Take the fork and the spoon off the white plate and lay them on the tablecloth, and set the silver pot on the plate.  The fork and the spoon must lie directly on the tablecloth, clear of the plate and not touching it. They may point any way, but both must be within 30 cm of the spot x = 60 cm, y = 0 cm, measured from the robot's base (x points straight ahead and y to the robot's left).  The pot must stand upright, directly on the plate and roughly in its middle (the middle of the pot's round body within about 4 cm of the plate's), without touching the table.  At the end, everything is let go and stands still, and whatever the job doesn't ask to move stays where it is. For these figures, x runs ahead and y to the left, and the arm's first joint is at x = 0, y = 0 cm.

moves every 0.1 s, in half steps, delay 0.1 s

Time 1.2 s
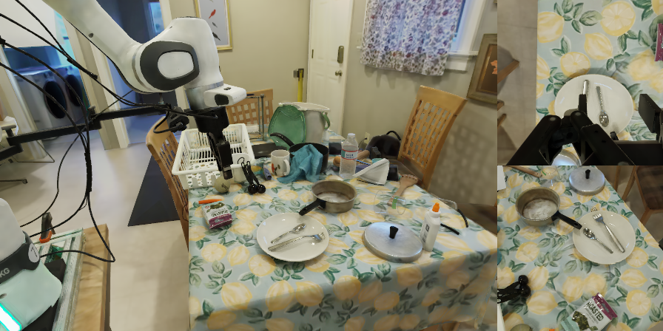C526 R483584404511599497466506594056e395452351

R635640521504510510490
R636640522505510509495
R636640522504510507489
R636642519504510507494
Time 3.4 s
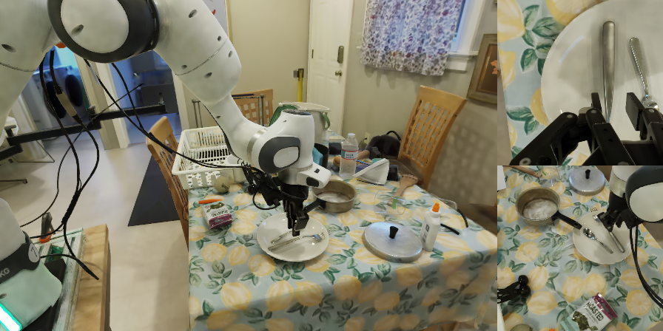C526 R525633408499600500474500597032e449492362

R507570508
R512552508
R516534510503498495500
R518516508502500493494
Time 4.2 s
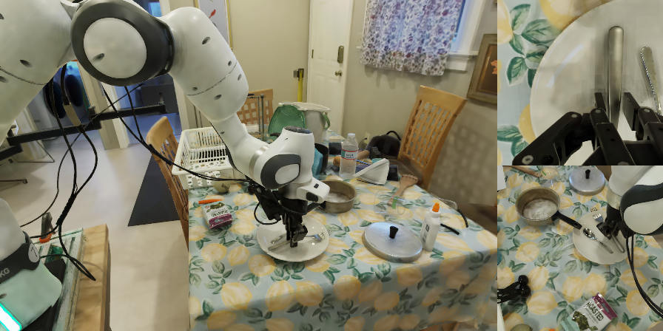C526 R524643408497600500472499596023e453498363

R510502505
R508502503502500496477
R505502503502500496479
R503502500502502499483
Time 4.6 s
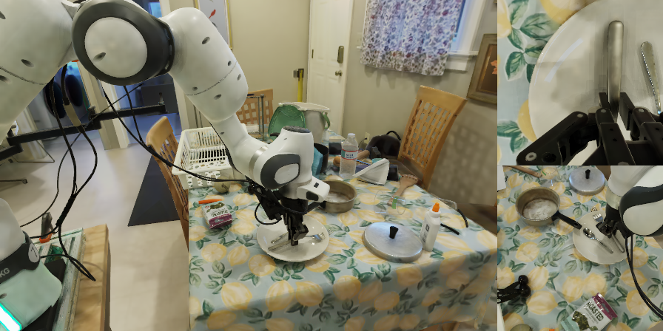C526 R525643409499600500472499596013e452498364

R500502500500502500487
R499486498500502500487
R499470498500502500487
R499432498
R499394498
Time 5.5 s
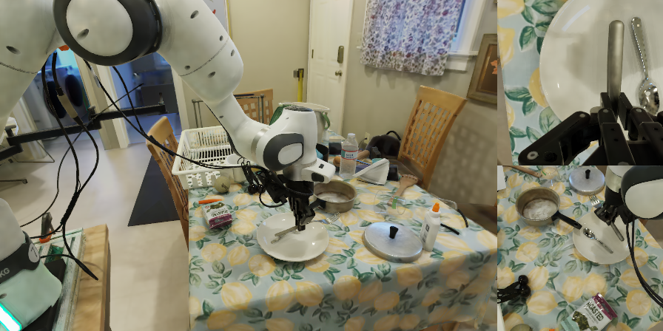C526 R530627410504600500472501596013e449491363

R460470490501502510490
R461486489501502510490
R465488491501500510490
R469486492502502509490
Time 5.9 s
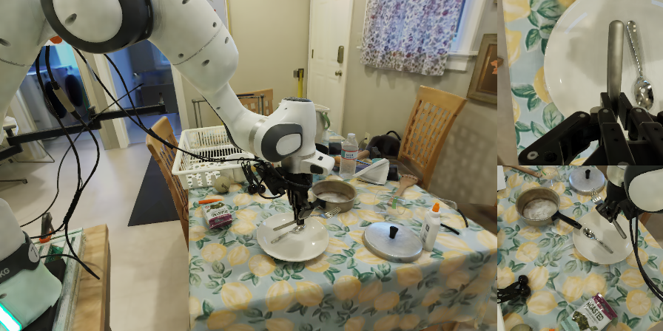C526 R528626410503600500472501596013e447488362

R476482494501500507490
R483482496
R490486498
R494494500
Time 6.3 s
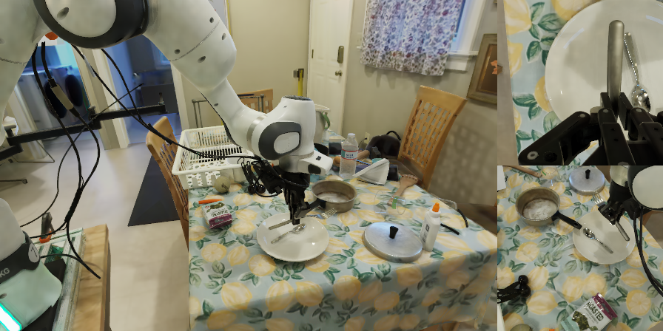C526 R525624409500600500472500596013e446486361

hold
R501506502
R504506502
R506504500
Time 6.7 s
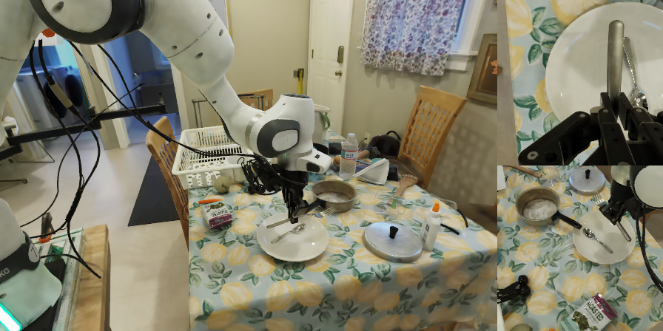C526 R525623409499600500472500596013e445485361

R507504502
R507504502
R507504502
R507504502
R507504502
R495504528
R484504554
R462504602502502499490
R446502642502506499490
R435502668502508499490
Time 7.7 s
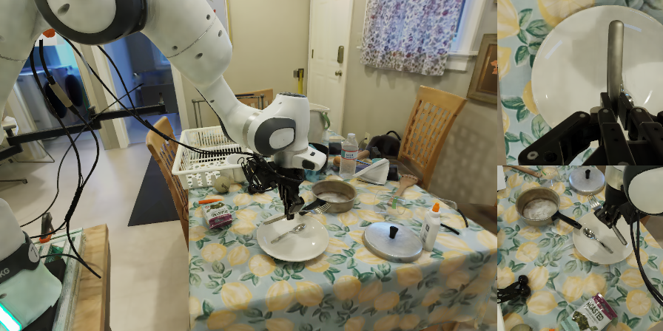C526 R521623416499600501471499596013e445485364

R433502675499508498490
R440512656499510498490
R450522637497510500490
R473554590497508500490
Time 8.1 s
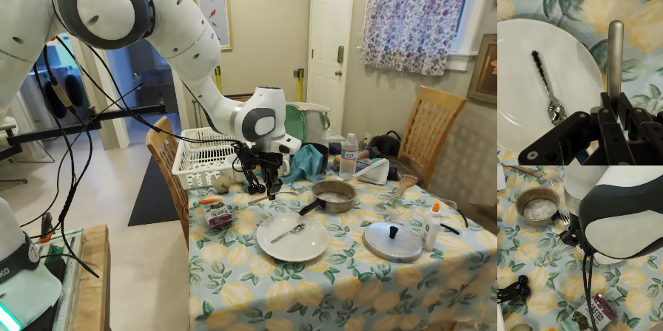C526 R508623444499600502472498596013e442489375

R491582553497508500490
R507604520496508498490
R517614507497508497490
R521600509499506496490
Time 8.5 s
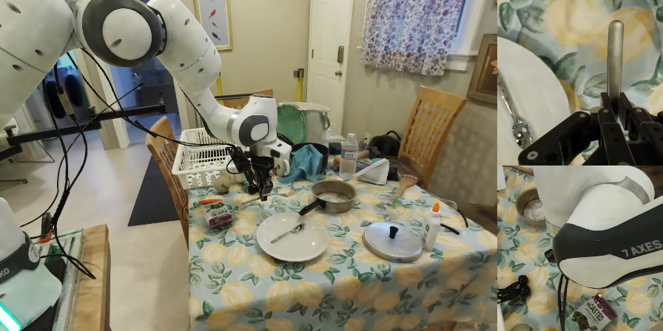C526 R504633450497600501473498596013e442495381

R519580513500504494490
R519550515499504493490
R519528515499502493490
R517512514498502491490
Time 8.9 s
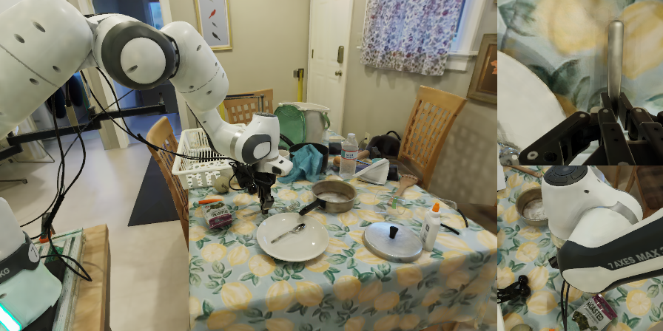C526 R505645450496600501475498597013e445504383

R515506511498502491490
R512504508498502491490
R511506506499502493490
R511506506499502493490
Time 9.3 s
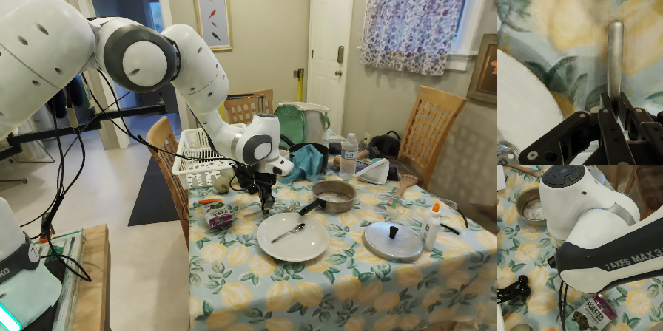C526 R505645450496600501474498597013e445505384

R511506506499502493490
R510506505498502494518
R507506505499502496518
R504504502497500497518
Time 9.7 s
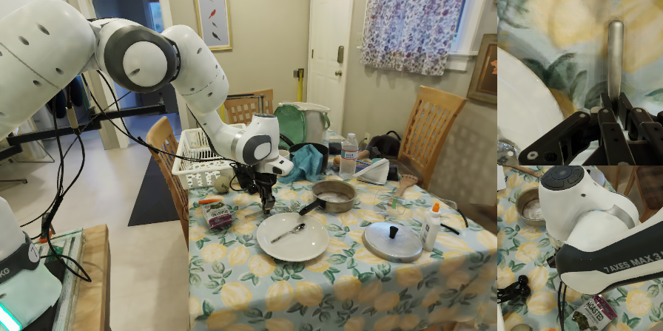C526 R506645451499600501475499597017e445505384

R503502500499500498510
hold
hold
hold
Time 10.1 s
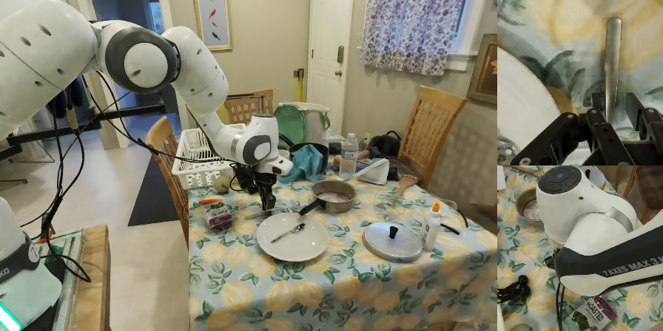C526 R507646451500600500475500597031e445505385

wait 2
R499472498
R499446498500496500500
R504416480500486500500
R507392462500476503500
R517410416498466504500
R524436375497462505500
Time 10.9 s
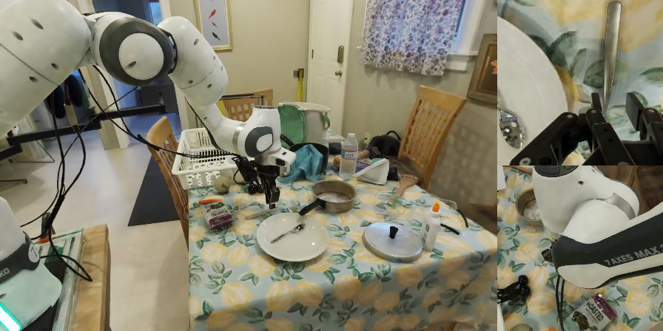C526 R511637451503600502470499595032e445501383

R530472346497460508500
R531498335497460508500
R519506364499466508500
R508504397502472506500
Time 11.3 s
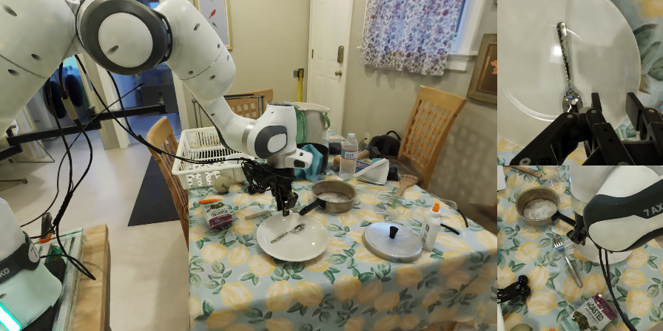C526 R522635427501600499453501588032e448496372

R494496447504480505500
R483490483503484503500
R476486503504488502500
R477484507504492502500
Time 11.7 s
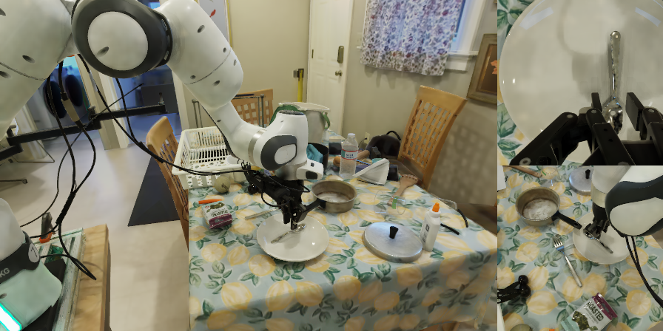C526 R524636420500600499448501585032e450496367

R477486501503492500500
R480486496501494502500
R483486493
R488486495
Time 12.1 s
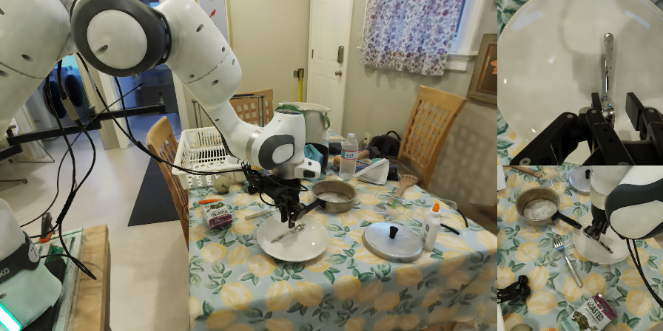C526 R522636421500600500446500584032e450495367

R495490497
R497496497
hold
R501504502
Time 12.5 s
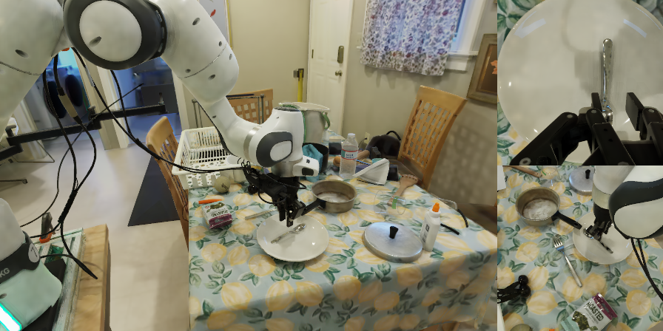C526 R521634420499600500445500583032e449493366

R501504504
R502504506
R502504506
R503504503
R503504503
R503504503
R503504503
R503530503
R503554503
R504568502
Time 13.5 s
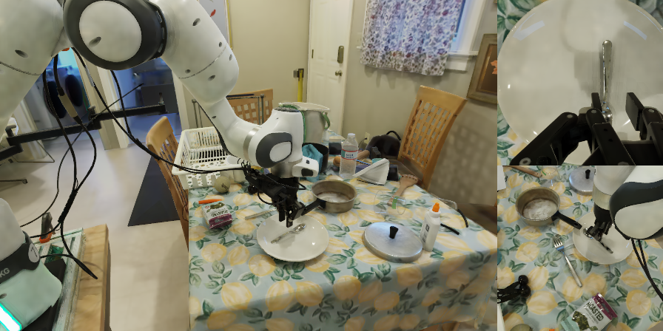C526 R520636420499600500445499583032e450494366

R508574501
R514556501
R517538504
R517518504497500497493
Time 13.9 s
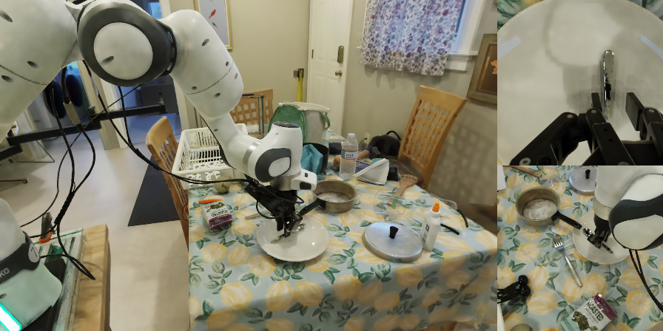C526 R519645420498600502446497584032e452499367

R517508504497500497493
R515502502496500495495
R514502501
R511504501
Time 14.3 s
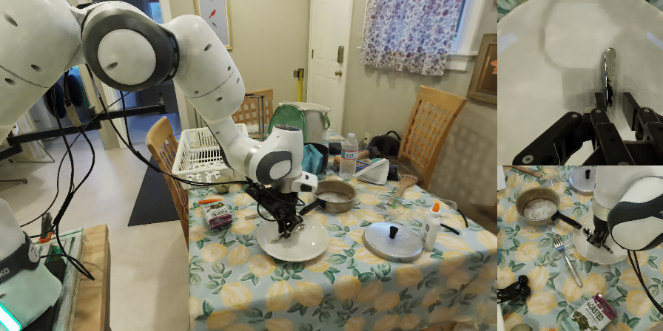C526 R520645420498600502446497584025e452500367

R511504501
R508504501
R507504502
R504504499
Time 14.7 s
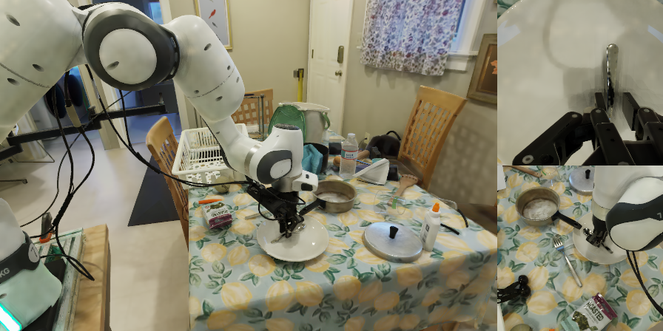C526 R521645421499600501445499584025e452501368

R502502499
hold
R500500497
hold
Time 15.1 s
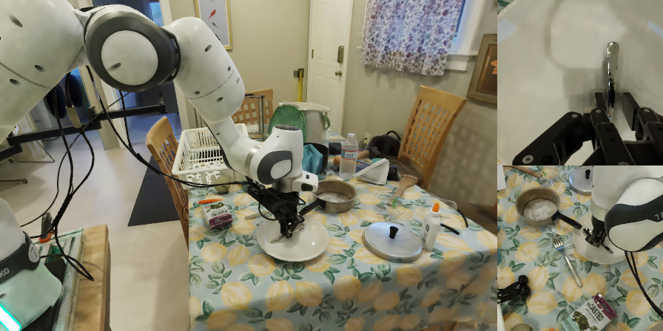C526 R521646421500600501446499584025e452501369

hold
hold
hold
hold
